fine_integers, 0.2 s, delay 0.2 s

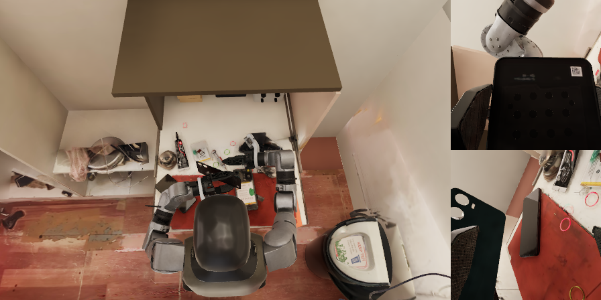R 317 -26 127, 12 95 -30, 42 -32 -85, 82. L 225 -34 164, 19 -98 0, -20 -4 -98, 74. Camera -47 6 990, 42 -2 -90, -4 -100 1
31666,-2599,12724,-18675,-3317,-4111,8158,22475,-3447,16445,4351,-21707,22141,7372

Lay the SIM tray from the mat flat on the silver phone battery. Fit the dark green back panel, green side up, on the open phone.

30225,-6200,13693,-16371,-1459,-2463,8184,21096,-6626,13941,-380,-22436,22520,6212
